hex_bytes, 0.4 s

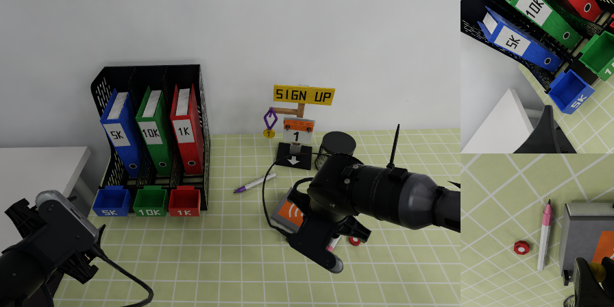R 163 493 242, 17 96 21, -80 1 60, 16. L -263 381 211, 1 54 84, 59 68 -44, 59. Camera 591, -3 74 67, 100 5 0

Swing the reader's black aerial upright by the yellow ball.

56180E75C8036B4807E7C800800800800800800683
